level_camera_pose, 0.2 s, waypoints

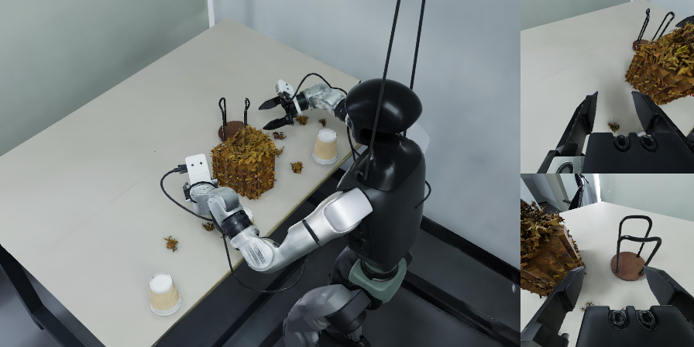R 17 1046 1190, -92 37 -13, -13 3 99, 82. L -148 1010 906, -21 57 80, 96 -2 27, 49. Camera 1145, 0 73 68, 100 0 0
R504761548408537487487503599082 L463753477479557580596498527049

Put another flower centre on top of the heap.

L458755471474557578595499532050
